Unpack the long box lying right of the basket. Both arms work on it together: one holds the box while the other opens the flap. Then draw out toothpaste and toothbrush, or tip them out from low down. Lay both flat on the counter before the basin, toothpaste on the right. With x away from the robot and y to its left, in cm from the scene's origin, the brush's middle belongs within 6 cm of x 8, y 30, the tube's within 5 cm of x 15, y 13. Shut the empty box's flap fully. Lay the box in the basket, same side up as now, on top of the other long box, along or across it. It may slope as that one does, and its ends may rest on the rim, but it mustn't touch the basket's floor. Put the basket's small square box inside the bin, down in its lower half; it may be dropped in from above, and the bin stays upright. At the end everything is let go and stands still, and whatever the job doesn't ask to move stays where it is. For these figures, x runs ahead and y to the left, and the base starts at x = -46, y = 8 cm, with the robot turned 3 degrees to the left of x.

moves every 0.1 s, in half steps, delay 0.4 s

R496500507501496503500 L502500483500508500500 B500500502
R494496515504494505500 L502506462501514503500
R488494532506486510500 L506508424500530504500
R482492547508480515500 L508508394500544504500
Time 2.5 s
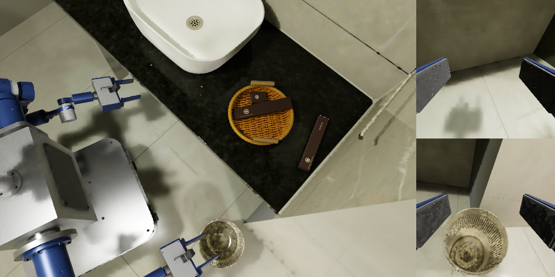C571 R500781239583536543554471421086e382764159 L411783413583537541544500410086e282766351 E500545

R479488552508478515500e568500474 L509508379502548505500
R478488554508476515500e567500479 L509508374500550504500
R477490556509476518500 L509510371500552504500e493474625
R477490553509476518500 L509510371502552505500
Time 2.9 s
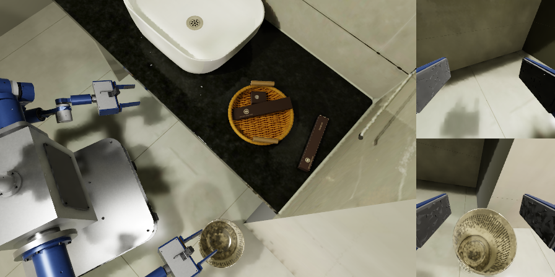C571 R498781244576540551562477425086e388763155 L413783401588538527529500404086e277764358 E500545

R479490548508478515500 L507508388501546503500
R482490543507482513500 L505508401501540503500
R490492528505488507500 L502506436503526504500
R495494518504494505500 L501504464502516501500
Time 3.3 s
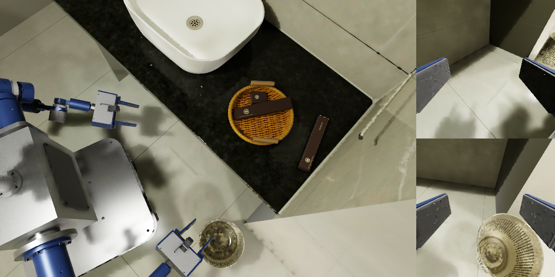C571 R493779256560545566577490437086e403762150 L415784373591540492492500400086e273758380 E500545

R497494510 L500504482500508500500e514494525
R501494503 L497504496
R502496501 L497504501
R501496503 L497506501
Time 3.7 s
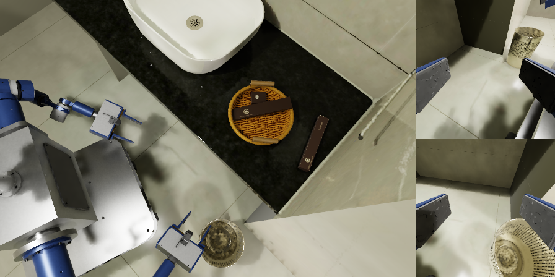C571 R489779263548547574584499446086e414761148 L417784355586541470468500405086e280758396 E500545

R501496503 L497506501
R502496501 L497504501
hold
hold
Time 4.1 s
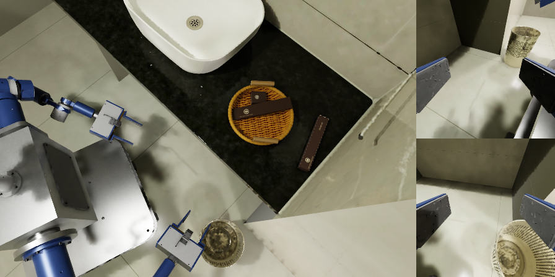C571 R489778264548547574584500446086e415761148 L417784354585541468465500406086e282757399 E500545

hold
R500486500e503486499 L500486500e499488497
R500472500e503472499 L500472500e500474496
R500464500e502464501 L500466500e499464497
R500464500e502464501 L500466500e500464500
R500464500e502464501 L500464500e500464500
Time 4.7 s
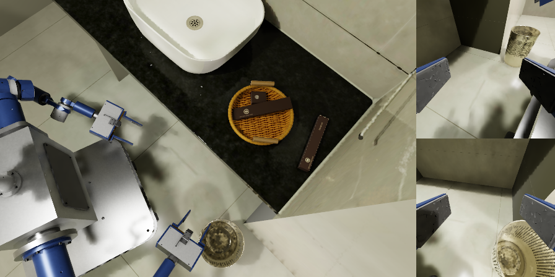C571 R489778264547547574584500446086e415760148 L417784354585542468465500406086e282756400 E500545

R500464500e502464501 L500464500e500464500
R500464500e502464501 L500464500e500464500
R500464500e502464501 L500464500e500464500
R500464500e501464503 L500464500e500462500
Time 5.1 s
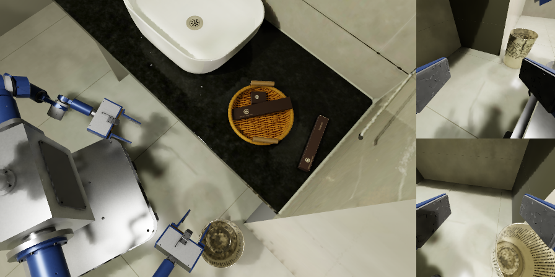C571 R489771264547547574584500446086e415754148 L417778354585542468465500406086e281750399 E500545

R500464500e501464503 L500464500e500462500
R500464500e502464501 L500464500e500464500
R500464500e502464501 L500464500e500464500
R500464500e502464501 L500464500e500464500
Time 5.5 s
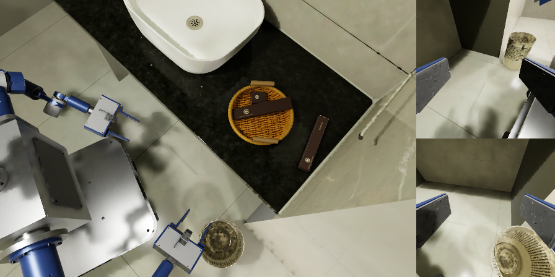C571 R489764264547547574584500446086e415747148 L417771354585542468465500406086e281743399 E500545

R500464500e502464501 L500464500e500464500
R500464500e501464503 L499466502e500464500
R500464500e499464502 L499466502e500464500
R500464500e501464503 L500464500e500464500
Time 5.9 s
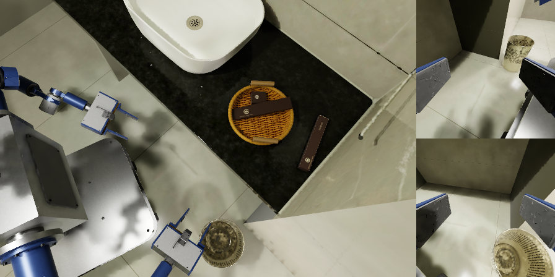C571 R489757264547547574584500446086e415740148 L417764354585542468465500406086e281736399 E500545

R500464500e502464501 L500464500e500464500
R499466502e502464501 L500464500e500464500
R500466500e500464500 L500464500e500464500
R500464500e500464500 L500464500e500464500
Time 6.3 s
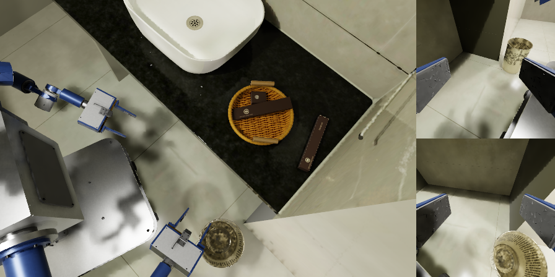C571 R489750264547547574584500446086e415733148 L417757354585542468465500406086e281729399 E500545

R500464500e502464501 L500464500e500464500
R500464500e502464501 L500464500e500464500
R500464500e499464502 L500464500e500464500
R500464500e499464502 L500466500e500464500
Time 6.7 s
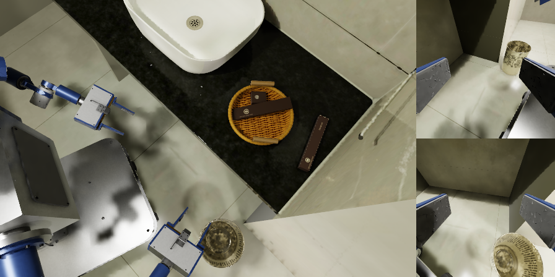C571 R489743264547547575584500446086e415726148 L417750354585542468465500406086e281722399 E500545

R500464500e502464501 L500466500e500464500
R500464500e502464501 L500464500e500464500
R500464500e500464500 L500464500e500464500
R500464500e499464502 L499464502e500464500
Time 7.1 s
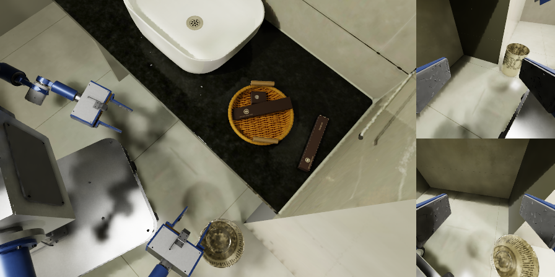C571 R489736264547547575584500446086e415719148 L417743354585542468465500406086e281715399 E500545

R500464500e500464500 L499464502e500464500
R500466500e500464500 L500464500e502464501
R500466500e500464500 L500464500e502464501
R500464500e502464501 L500464500e500464500
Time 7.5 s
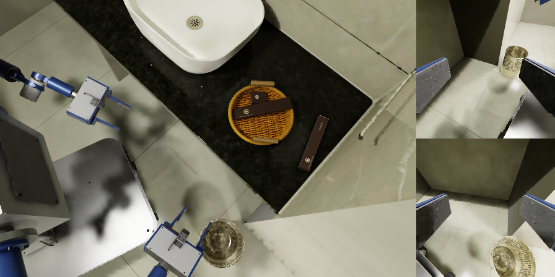C571 R489729264547547575584500446086e415712148 L417736354585542468465500406086e281708399 E500545

R500464500e500464500 L500464500e501464498
R500464500e499464502 L500464500e501464498
R500464500e500464500 L500464500e500464500
R498464499e502464501 L500464500e502464501
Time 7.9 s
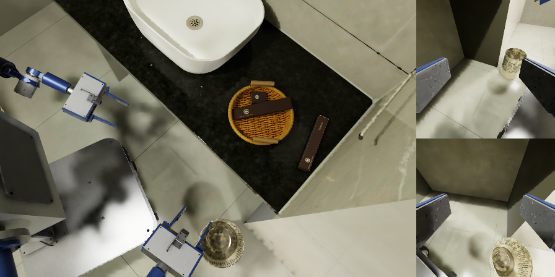C571 R489722264547547575584500446086e415705148 L417729354585542468465500406086e281701399 E500545

R500464500e502466501 L500464500e500464500
R500464500e501464503 L500466500e500464500
R500464500e502464501 L500464500e500464500
R500464500e502464501 L500464500e500464500
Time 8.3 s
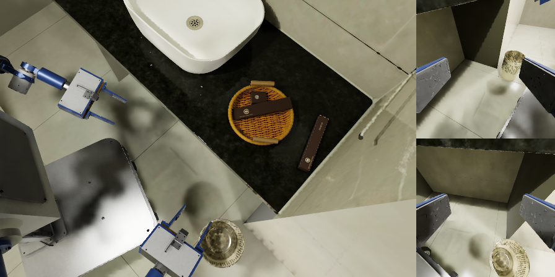C571 R489715264547547575584500446086e415698148 L417722354585542468465500406086e281694399 E500545

R500464500e501464503 L500464500e500464500
R500464500e501464503 L500464500e500464500
R500464500e502464501 L500464500e500464500
R500464500e502464501 L500464500e500464500
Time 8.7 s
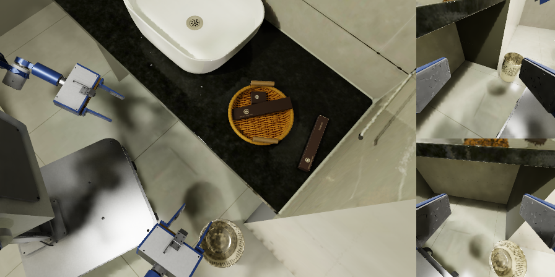C571 R489708264547547575584500446086e415691148 L417715354585542468465500406086e281687399 E500545

R500464500e501464503 L500464500e500464500
R500464500e501464503 L500464500e500464500
R500464500e502464501 L500464500e500464500
R500464500e502464501 L500464500e500464500
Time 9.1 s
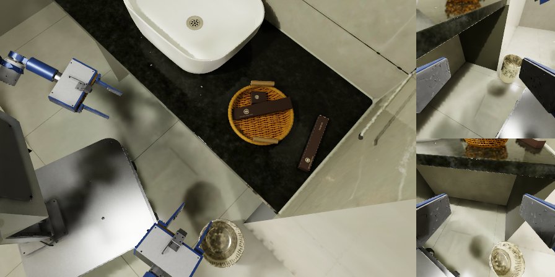C571 R489701264547547575584500446086e415684148 L417708354585542468465500406086e281680399 E500545

R500466500e501464503 L500464500e500464500
R500466500e501464503 L499464502e500464500
R500464500e502464501 L499466502e500464500
R500464500e502464501 L500466500e501464498
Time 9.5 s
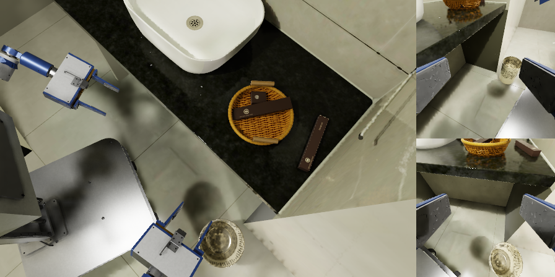C571 R489694264547547575584500446086e415677148 L417701354585542468465500406086e281673399 E500545

R500464500e501464503 L500464500e501464498
R500464500e501464503 L500464500e502464501
R500464500e502464501 L500464500e502464501
R500464500e502464501 L500464500e501464498
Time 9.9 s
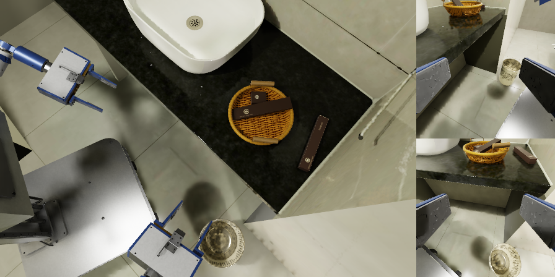C571 R489687264547547575584500446086e415670148 L417694354585542468465500406086e281666399 E500545

R500476500e501476503 L500476500e501476498
R500490500e501490503 L500490500e502490501
Re499496502 Le500496500
Re499496502 Le501496498
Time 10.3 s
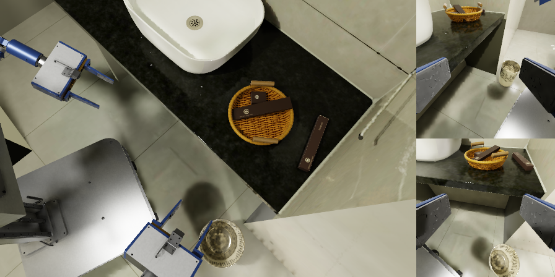C571 R489680264547547575584500446086e415663148 L417687354585542468465500406086e281660399 E500545

Re499496502 Le501496498
Re499496502 Le501496498
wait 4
B504500506
B508501511
B512501516
B514502519
B515502520
B515503520
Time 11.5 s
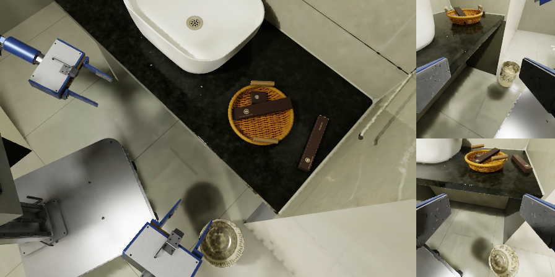C571 R489678265547547575584500446086e416661148 L417685354585542468465500406086e281658399 E500545

B516503520
B516503519
B516502519
B516502520
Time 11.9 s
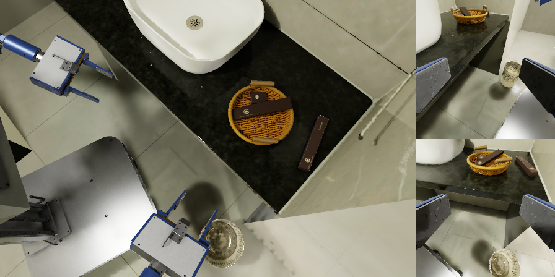C571 R493678271545547576586500449086e423661152 L417685358586542471469500405086e280658398 E500545

B515502520
B515503520
B515503520
B515503519
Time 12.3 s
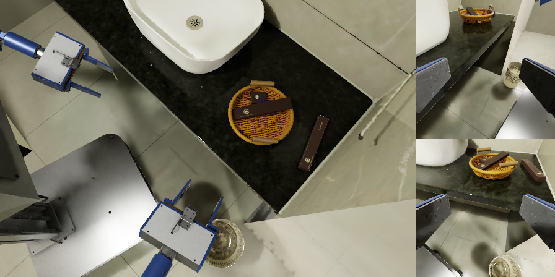C571 R496678279542547578588500453086e431661157 L417685363587542475472500404086e279658398 E500545

B516502520
B516502520
B516502520
B516503520
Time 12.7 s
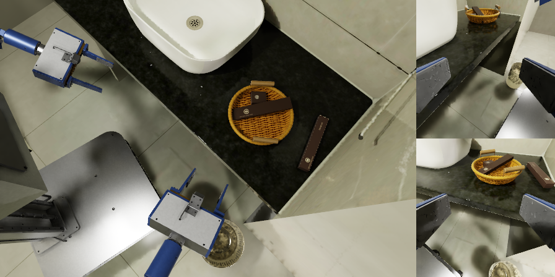C571 R499678287539547579590500456086e439661163 L417685367588542478476500403086e277658397 E500545

B515503519
B515503519
B515502520
B515502520
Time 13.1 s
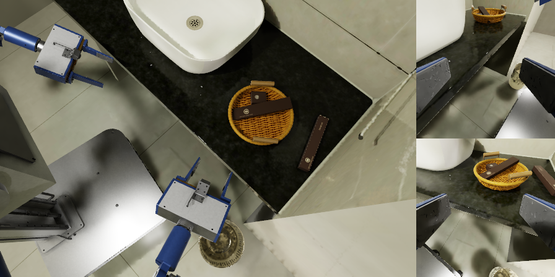C571 R502678294536547581592500460086e447661168 L417685372589542482480500402086e276658396 E500545

B516502520
B516503520
B516503520
B516503520
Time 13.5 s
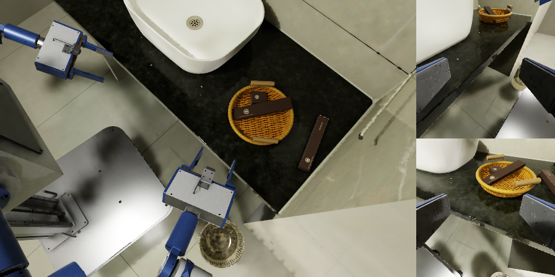C571 R504678302532547582593500463086e454661174 L416685377590542485484500401086e275658396 E500545

B515502519
B515502519
B515502519
B516502520
